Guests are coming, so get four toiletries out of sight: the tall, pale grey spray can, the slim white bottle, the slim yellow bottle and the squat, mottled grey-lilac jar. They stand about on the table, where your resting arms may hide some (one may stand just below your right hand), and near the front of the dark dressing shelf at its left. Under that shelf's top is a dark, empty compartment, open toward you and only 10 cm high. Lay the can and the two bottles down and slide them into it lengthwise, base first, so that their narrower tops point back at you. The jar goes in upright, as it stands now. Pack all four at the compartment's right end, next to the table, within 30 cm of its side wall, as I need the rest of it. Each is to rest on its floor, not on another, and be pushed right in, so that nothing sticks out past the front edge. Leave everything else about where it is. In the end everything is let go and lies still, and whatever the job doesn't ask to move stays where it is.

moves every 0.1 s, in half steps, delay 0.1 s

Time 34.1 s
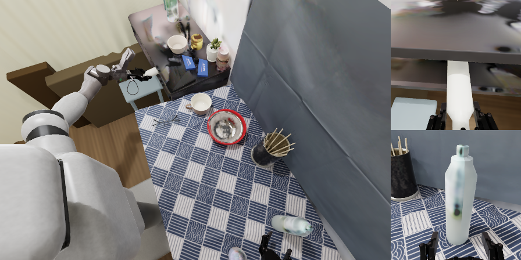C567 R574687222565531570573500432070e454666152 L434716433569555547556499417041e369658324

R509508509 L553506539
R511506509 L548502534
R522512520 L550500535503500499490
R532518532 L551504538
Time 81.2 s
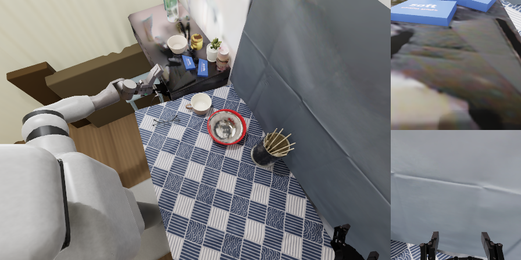C567 R608639230577532555560493420069e496666173 L470717406574554540547500412061e365653327

L511504509
L511504509
L508502506
L504500502
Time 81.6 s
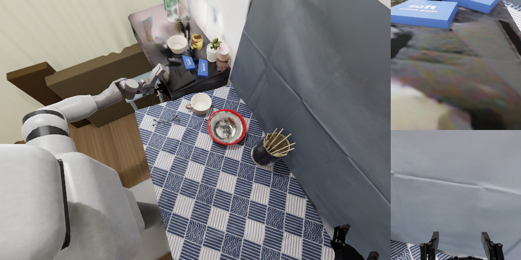C567 R608639230577532555560493420069e496666173 L472717407574554540547500412061e366654327

hold
hold
hold
L499502502500500500514
L499502502500500500510
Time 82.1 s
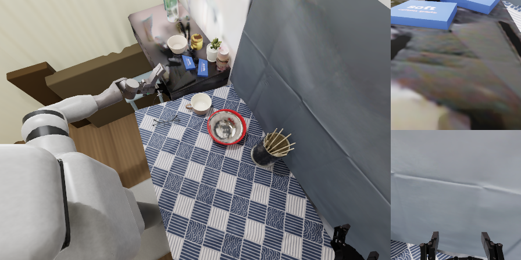C567 R608639230577532555560493420069e496666173 L472717407574554540547500412062e367654327

L500500500500500500508
hold
hold
hold
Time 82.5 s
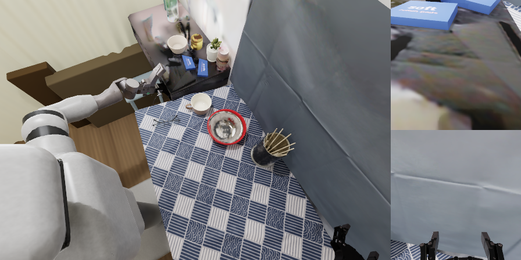C567 R608639230577532555560493420069e496666173 L472717407574554540547500412069e366653327

hold
L491496496
L482490492
L461476485
L446468478
L459478484
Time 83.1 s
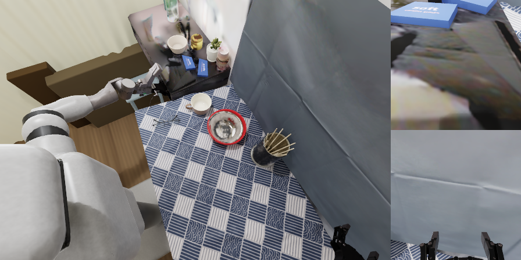C567 R608639230577532555560493420069e496666173 L465713404574554540547500412069e361650324

L457478483
L447470477
L450474480
L457478483
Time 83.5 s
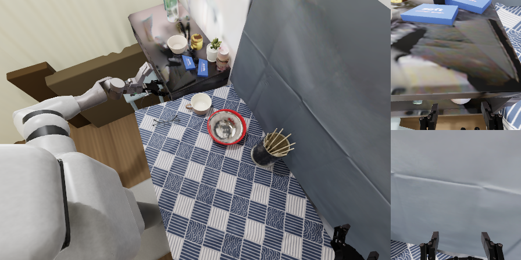C567 R608639230577532555560493420069e496666173 L456708401574555540547500412069e353645319

L462478483
L464480487
L472484490
L477486492
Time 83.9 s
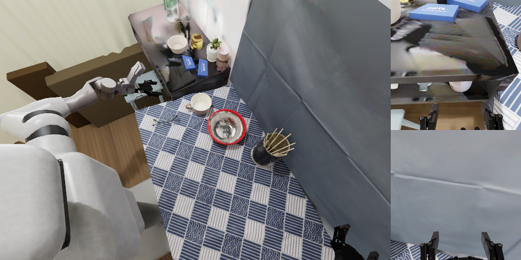C567 R608639230577532555560493420069e496666173 L449704398574555540547500412069e348641314

L487490494
L489492495
L489492495
L486492496
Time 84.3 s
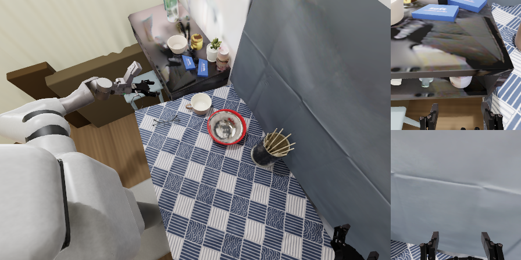C567 R608639230577532555560493420069e496666173 L447703397574555540547501412069e347640312

L486490496
L486490496
L489492495
L495496498
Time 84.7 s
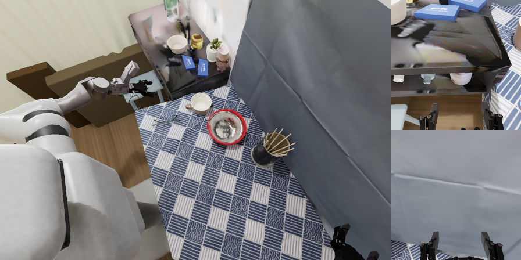C567 R608639230577532555560493420069e496666173 L445702396574555540547501412069e345639311

hold
hold
hold
hold
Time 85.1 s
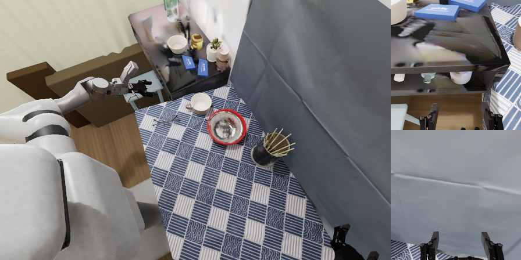C567 R608639230577532555560493420069e496666173 L444702395574555540547500412069e345638310

hold
hold
hold
hold
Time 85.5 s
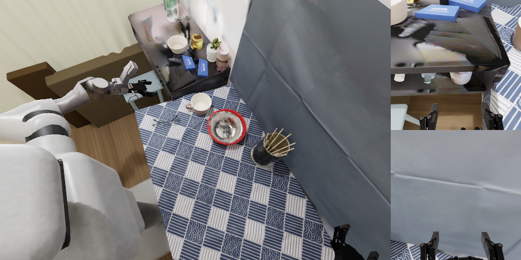C567 R608639230577532555560493420069e496666173 L444702396574554540547500412069e345638310

hold
hold
hold
hold
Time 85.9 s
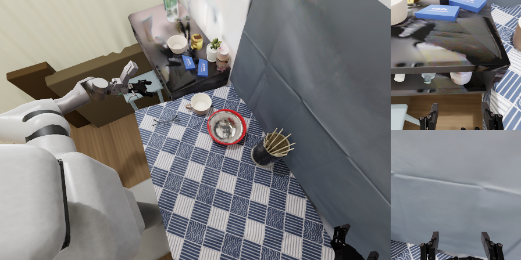C567 R608639230577532555560493420069e496666173 L444702396574554540547500412069e345638310

done
